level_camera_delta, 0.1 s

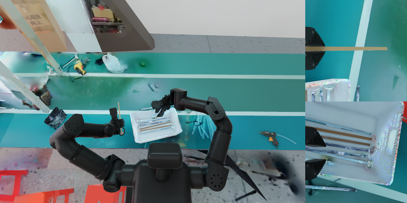R 43 1171 572, -31 95 -4, -35 -7 93, 27. L -250 1171 497, -9 90 43, 98 0 20, 9. Camera 1318, 0 86 51, 100 0 0

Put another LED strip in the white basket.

R482503549511501503502 L500500500500500500491
